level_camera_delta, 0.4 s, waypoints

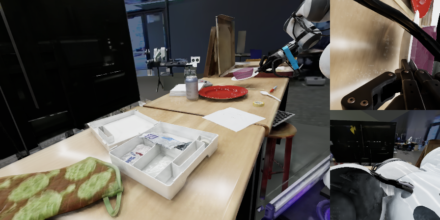R 548 207 1074, -83 54 13, -53 -84 9, 4. Camera 286, -4 35 94, 99 10 0

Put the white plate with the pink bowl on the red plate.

R370499425501446500496
